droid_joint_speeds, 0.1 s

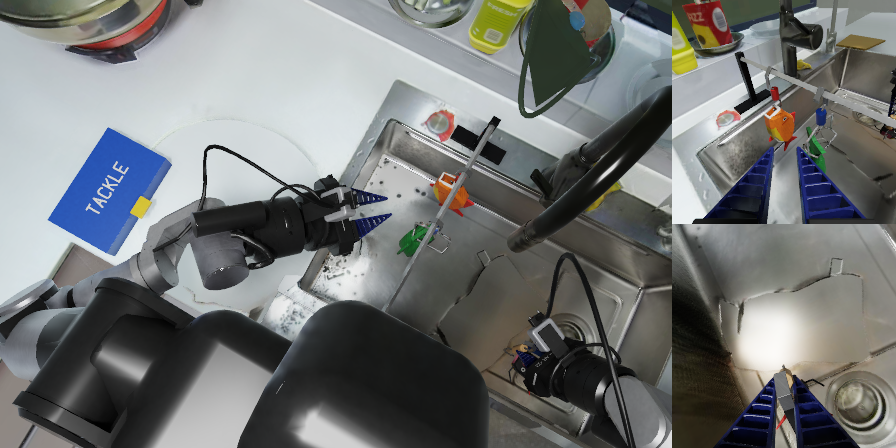R joints -35 -83 73 -100 72 -29 30, 260 -294 98, 11 47 -88, 90 -42 -11, 17. L joints 11 37 -20 -136 42 32 111, 335 51 287, 65 -69 -33, -74 -67 -7, 25. Camera 116 23 1203, 17 9 -98, 47 -88 0

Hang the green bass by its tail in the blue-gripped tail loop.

[-0.01, -0.03, 0.00, -0.01, 0.01, -0.02, 0.01, 1.00, 0.08, 0.55, 0.25, -0.01, 0.54, -0.31, 0.02, 0.75]
